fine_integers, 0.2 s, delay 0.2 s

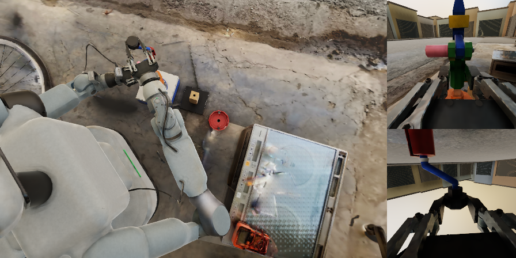R 354 285 587, 18 98 0, -98 18 0, 40. L 352 286 330, 92 -38 4, -38 -93 -1, 26. Camera 319 -126 1253, 6 9 -99, 83 -56 0
35406,28451,58710,-10744,12889,10831,4015,35204,28619,32978,19671,-3967,20501,2599

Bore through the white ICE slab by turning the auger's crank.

35414,28449,58711,-10753,12890,10819,0,35029,28612,32664,19759,-3995,20427,3894
